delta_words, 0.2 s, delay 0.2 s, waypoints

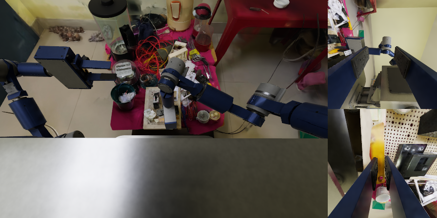R 28 650 244, 7 100 5, -9 -4 99, 11. L -176 365 297, 100 3 -1, 3 -100 -1, 50. Base. Head 0 66. Camera 723, 0 91 41, 100 0 0

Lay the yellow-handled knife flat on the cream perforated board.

R right 1 down 18 away 1 tipaway 0 close 11 L left 1 away 1 tipaway 0 B500500500 E500499
